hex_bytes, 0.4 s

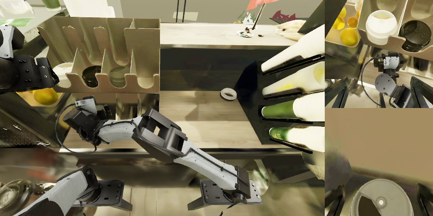R -315 500 418, -28 27 92, 96 -1 29, 97. L -321 221 272, -20 72 67, 96 0 28, 85. Camera 568, 2 76 65, 100 -2 0

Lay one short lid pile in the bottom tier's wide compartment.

80D80A6B385581D7EE00A8008008008008008001E6
